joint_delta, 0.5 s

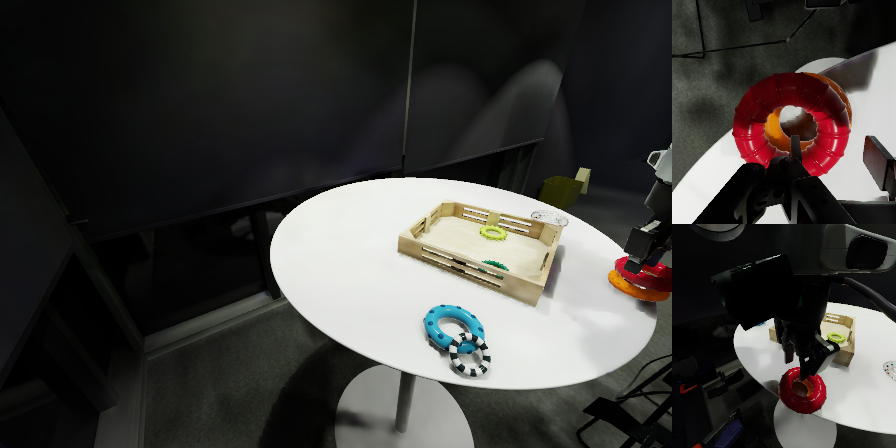R joints -14 -7 -9 -159 -7 151 -6, 359 -149 63, 0 -1 -100, 17 98 -1, 51. Camera 279 552 403, 77 -42 -48, -49 -87 -4

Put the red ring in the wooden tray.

R501535499490507544497499
